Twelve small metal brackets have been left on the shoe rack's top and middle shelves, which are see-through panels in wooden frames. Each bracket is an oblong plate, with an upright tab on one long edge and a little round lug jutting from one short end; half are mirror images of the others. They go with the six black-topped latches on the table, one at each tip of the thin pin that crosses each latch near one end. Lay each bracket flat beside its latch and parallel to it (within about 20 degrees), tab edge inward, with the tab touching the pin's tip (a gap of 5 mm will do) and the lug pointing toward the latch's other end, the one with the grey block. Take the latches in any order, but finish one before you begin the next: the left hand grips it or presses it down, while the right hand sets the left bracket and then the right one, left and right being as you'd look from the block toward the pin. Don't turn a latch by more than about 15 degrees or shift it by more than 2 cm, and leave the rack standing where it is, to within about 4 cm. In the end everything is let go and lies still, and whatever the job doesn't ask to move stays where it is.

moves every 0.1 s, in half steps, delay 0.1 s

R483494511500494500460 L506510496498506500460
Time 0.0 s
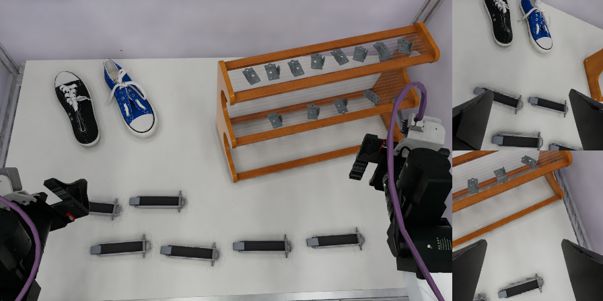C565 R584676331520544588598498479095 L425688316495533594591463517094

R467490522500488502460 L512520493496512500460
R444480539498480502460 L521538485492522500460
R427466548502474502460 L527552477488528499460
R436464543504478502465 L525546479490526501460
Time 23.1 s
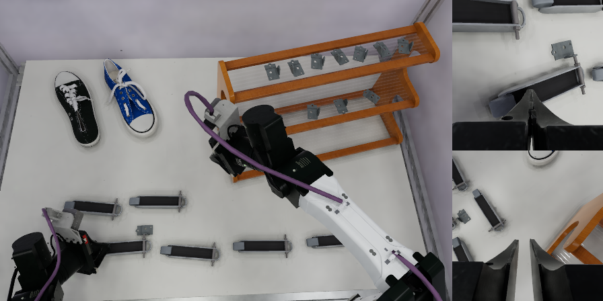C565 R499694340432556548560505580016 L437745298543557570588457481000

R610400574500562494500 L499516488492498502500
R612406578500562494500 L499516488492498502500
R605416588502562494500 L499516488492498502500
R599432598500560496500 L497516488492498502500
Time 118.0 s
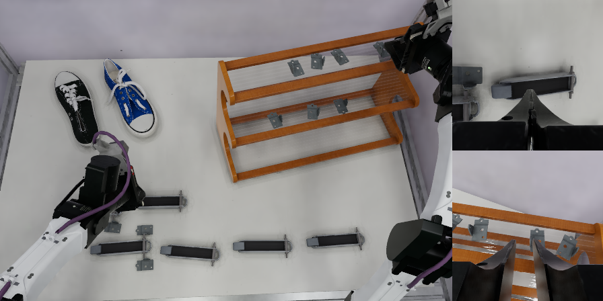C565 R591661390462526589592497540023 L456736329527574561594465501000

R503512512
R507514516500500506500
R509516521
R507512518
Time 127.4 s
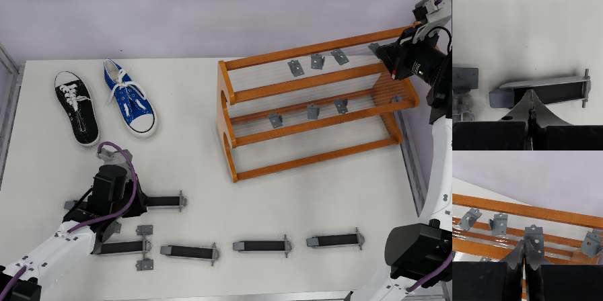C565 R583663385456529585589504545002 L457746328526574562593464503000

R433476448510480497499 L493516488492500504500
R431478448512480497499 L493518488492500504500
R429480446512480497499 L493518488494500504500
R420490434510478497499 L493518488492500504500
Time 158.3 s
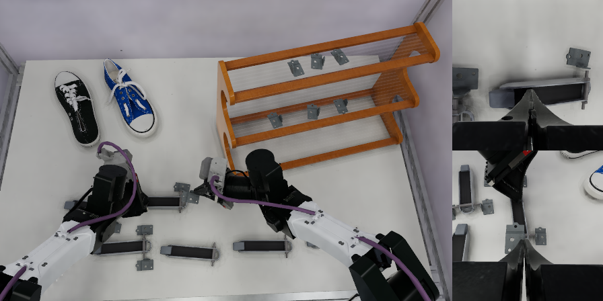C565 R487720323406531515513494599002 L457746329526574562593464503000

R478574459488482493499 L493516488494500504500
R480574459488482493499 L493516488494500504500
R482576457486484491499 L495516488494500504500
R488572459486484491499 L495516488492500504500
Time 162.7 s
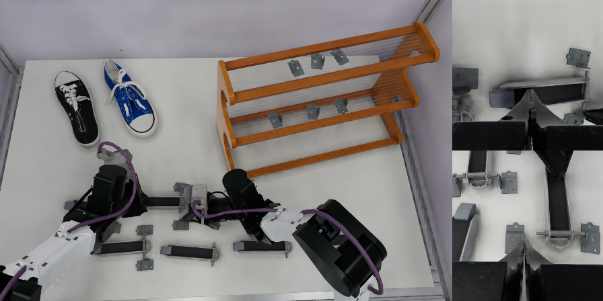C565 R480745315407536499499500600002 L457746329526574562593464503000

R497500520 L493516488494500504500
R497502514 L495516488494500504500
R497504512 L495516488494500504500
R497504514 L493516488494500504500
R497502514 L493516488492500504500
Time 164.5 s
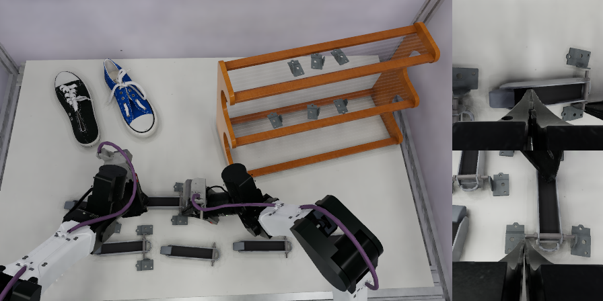C565 R479745318407535498498501600002 L457746329526574562593464503000

R500500500 L493516488494500504500
R498500498502498500499 L493516488492500504500
L493516488492500504500
L495516488494500504500
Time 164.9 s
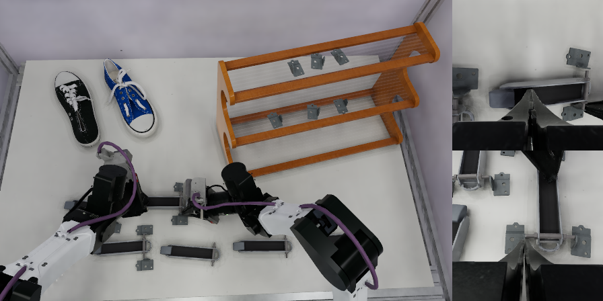C565 R479745318407535497498501600002 L457746329526574562593464503000

L493516488494500504500
L493516488494500504500
L493516488494500504500
L493516488494500504500
L493516488492500504500
L493516488492500504500
L493516488494500504500
L493516488494500504500
L495516488494500504500
L493516488492500504500
L493516488494500504500
R502500500500504500499 L493516488492500504500
R500498500500506500499 L493516488492500504500
R504500504 L493516488494500504500
R507500510500502500499 L493516488494500504500
R505500510 L493516488494500504500
R504500508 L493516488494500504500
R502500502 L493516488492500504500
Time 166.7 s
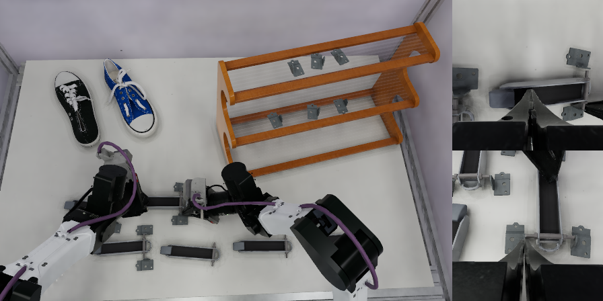C565 R479745318407535497497500600002 L457746329526574562593464503000

R500500500 L493516488492500504500
L493516488492500504500
L493516488494500504500
L493516488494500504500
L493516488494500504500
L493516488494500504500
L495516488492500504500
L493516488492500504500
L493516488494500504500
L493516488494500504500
L493516488492500504500
L493516488492500504500
L493516488494500504500
L493516488494500504500
R502500502500502500514 L493516488492500504500
R502500502500502500511 L493516488492500504500
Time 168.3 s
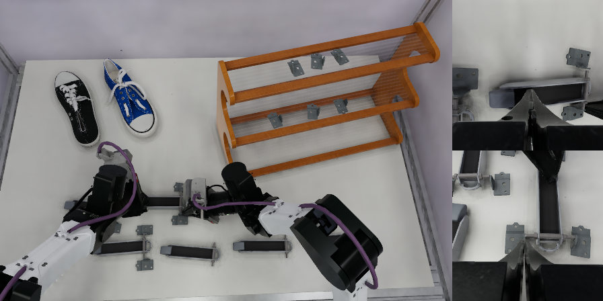C565 R479745318406535497497500600003 L457746329526574562593464503000

R500500500500500500509 L493516488492500504500
R500500496 L495516488492500504500
L493516488492500504500
L493516488492500504500
L493516488492500504500
L493516488492500504500
R510492499 L493516488492500504500
R520482501498500500500 L493516488492500504500
R528470500 L500500502500500500500
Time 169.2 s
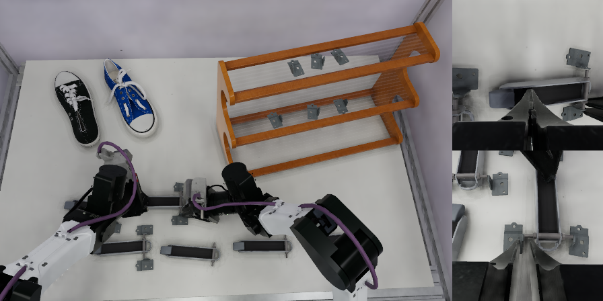C565 R479745318406535498498500600013 L457746329526574562593464503000

R530456498 L507484516508500496500
R532444498496502496504 L512466529516500493500
R536444496490504491500 L518448543525500489500
R544442506487512487500 L516450541523500489500
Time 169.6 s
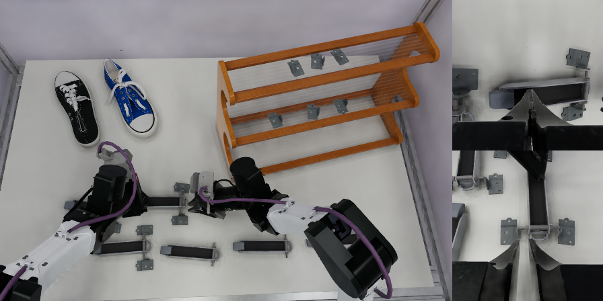C565 R484739320407536502502500600015 L457745329526573563593464503000

R551440523485520487500 L516450539523500489500
R544444530487524487500 L516450537521500489500
R544438538489528489500 L516452537521502489500
R544434536491530489500 L516452537521502491500
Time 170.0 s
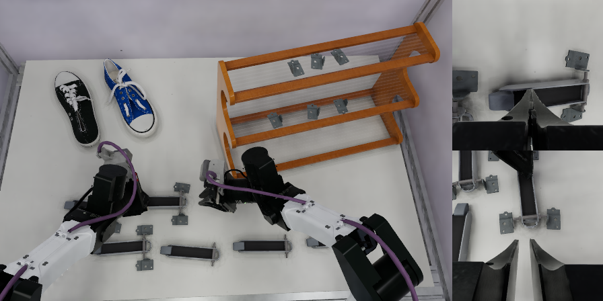C565 R491730324409540508511504599016 L457745329526573563593464503000

R548428541491532489500 L516452537521502491500
R536442532492524492500 L516454533521502491500
R538440532492526492500 L512458529517500491500
R540444530492526492500 L511462525514500493500
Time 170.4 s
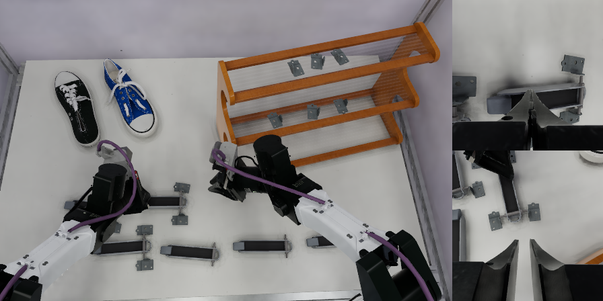C565 R497721330412543520525506597016 L458744331527570566593463502000

R548434535490530491500 L507470516510500495500
R538440530496524494500 L504480508506500496500
R538432532496526496500 L502490500
R540436530496528494500
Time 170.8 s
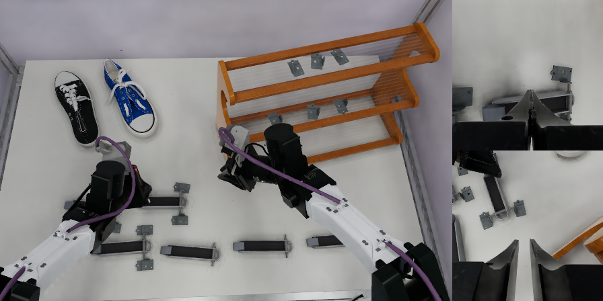C565 R503713335417546530537507593016 L459740334529565570592460500000

R546428537494532494500 L500504494
R536438530496524496500 L498504496
R542432530498526496500 L498506496
R545434528496528494500 L498504496
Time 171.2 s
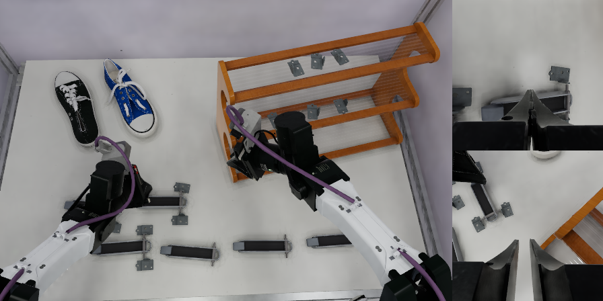C565 R508704340422548539548507587016 L459739335529565570592460500000

R550426533494532494500 L500504496
R541434526498526496500 L498504496
R545434526498526496500 L498504496
R549438523496528494500 L498504496
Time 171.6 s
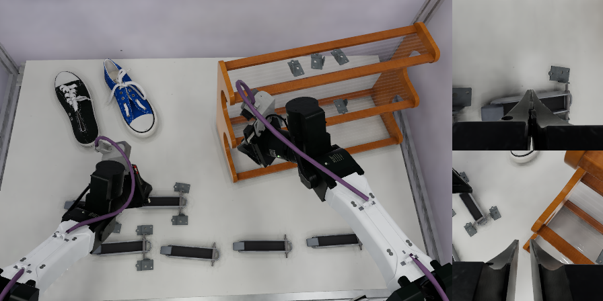C565 R513695345428550548559506581016 L459739334529565570592460499000

R556428531496532494500 L498504496
R545440526498526496500 L498504498
R547450529496528496500 L498496498
R549458529492530494500 L500490498
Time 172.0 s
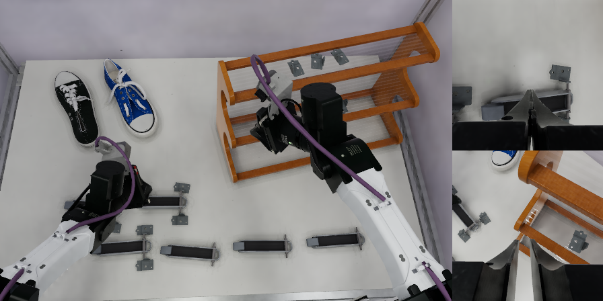C565 R520685350436550558569504572016 L459739334529566570592460500000

R556446539494534494500 L500482500
R544458534496528496500 L502482502
R544464538494528496500 L502480502
R544470542492528496500 L504480496500502500500
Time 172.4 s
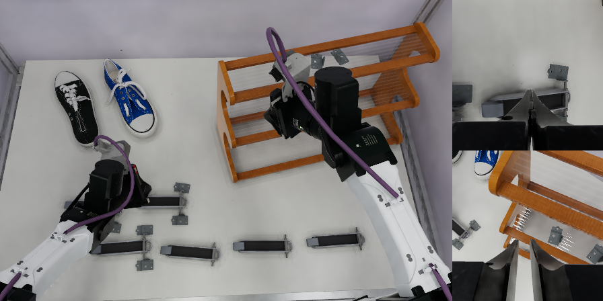C565 R527676355445551566578503563016 L459737334529566570592460500000

R549458557496532496500 L504480492
R542468544498526496500 L504482494
R542472546498528496500 L515486481500510500500
R539472550498528498500 L524490465500516500500
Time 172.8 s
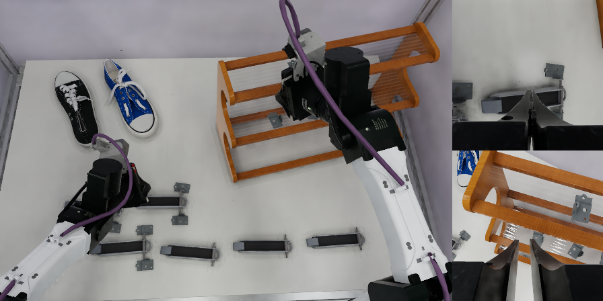C565 R533669362454551573585502552016 L459735333529565570592460499000

R543464564500530498500 L530492456502520500500
R542472566502530498500 L538496436502524500500
R543482562500528498500 L539510418500530502500
R535492552500524498500 L535524412496530506500
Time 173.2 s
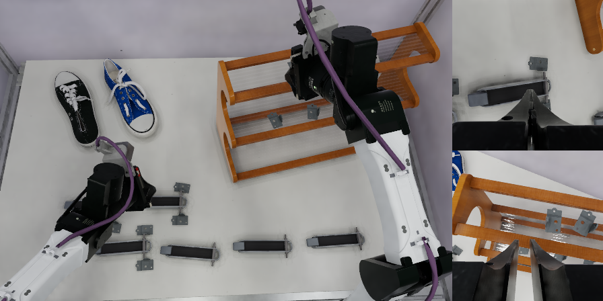C565 R537663371463549579591501542016 L464729329536562570590457491000

R526500541498518500500 L537524410498532506500
R520510533498514500500 L537524410500532504500
R513512527498512500500 L537524408500532504500
R509508521500508500500 L535522408500532504500
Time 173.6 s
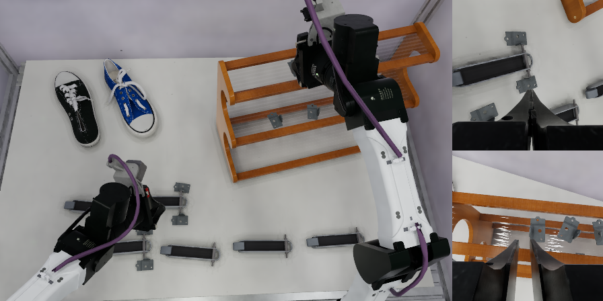C565 R541663377469550581594501535016 L471728316547560565587457477000

R507502516502506500500 L531522418502530504500
R505496514 L526526425500526504500
R505494512 L513532445498520506500
R503494512 L509536454498516506500
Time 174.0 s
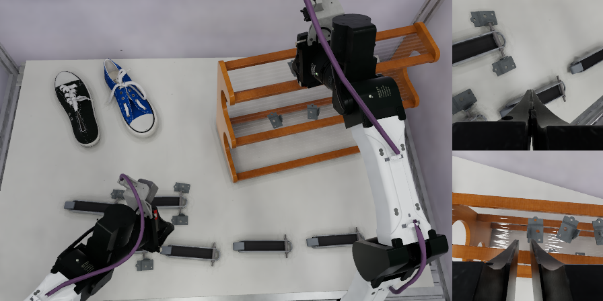C565 R541665377471550581594501533016 L477727305557557560582456463000

R503494512 L506538460498514506500
R503494512 L506540460498514506500
R501494510 L508534466500514506500
R502494506 L505528476502510504500
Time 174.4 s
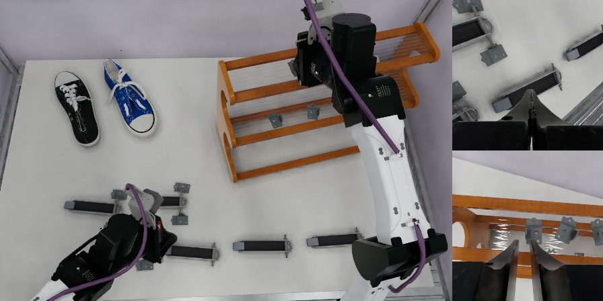C565 R541665378472550582595501532016 L479729300560558556580456459000

R500494504 L503530482502508504500
R500494502 L501532488502506504500
L500534492502506504500
L500536494502506502500
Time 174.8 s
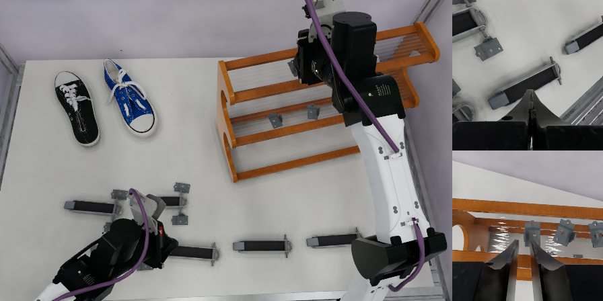C565 R542664379472549583595501532016 L479731298561558554579456457000

R500504498 L500534494502506504500
R498504498 L500530494502506504500
R498504498 L500526496502504504500
R500504498 L500524496
